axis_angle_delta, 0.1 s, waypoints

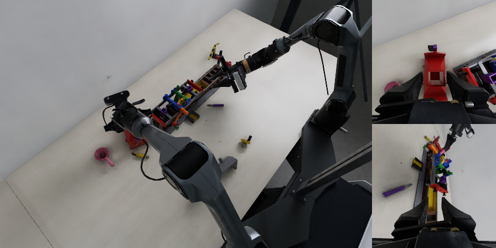R 431 -147 83, 56 70 -45, 64 -2 77, 31. L 548 210 89, 44 -22 -87, -42 -91 1, 55. Camera 103 413 797, 34 -40 -85, -76 -65 0

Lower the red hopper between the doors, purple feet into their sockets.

right position: 0.0 0.0 0.0; rotation: -0.83 -0.40 -0.40 0.8; gripper: 3.2
left position: 0.2 -0.4 -0.1; rotation: 0.24 -0.54 -0.80 2.1; gripper: 5.6
